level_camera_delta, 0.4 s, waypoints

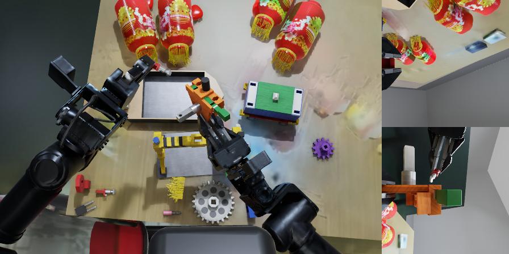R 33 852 228, -55 -8 83, 82 16 56, 10. L -98 779 330, 49 41 77, 40 -89 23, 14. Camera 1162, 0 97 24, 100 0 0

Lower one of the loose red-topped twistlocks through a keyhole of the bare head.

R500500500500500500490 L558433515536535517486
